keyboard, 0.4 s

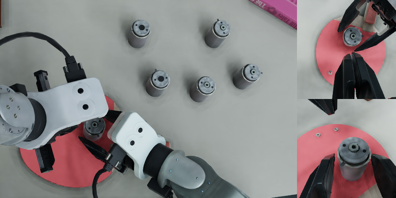R 31 694 133, -77 40 49, 54 0 84, 45. L 1 636 126, 47 87 15, 31 0 -95, 0. Camera 733, 16 96 25, 99 -16 0

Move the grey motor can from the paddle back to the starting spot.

R> r3 s1 k7 l10 L> a23 f16 w9 z13
